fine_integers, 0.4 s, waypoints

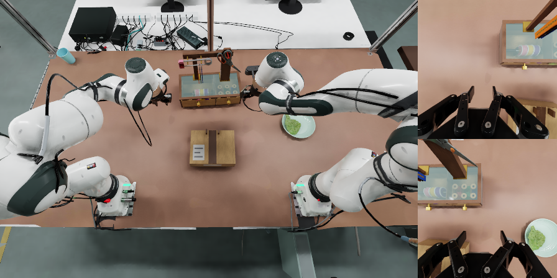R 443 -214 203, 21 1 -98, 8 -100 1, 88. L 416 267 204, 20 2 -98, 6 -100 0, 51. Camera -110 8 1027, 37 1 -93, 0 -100 -1
44314,-21438,20263,-31199,-1184,-3385,8798,41576,26738,20394,-31148,-945,-3133,5064

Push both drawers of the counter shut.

44592,-21271,20057,-31216,-1104,-3319,8801,41593,26745,20396,-31163,-921,-3313,5004
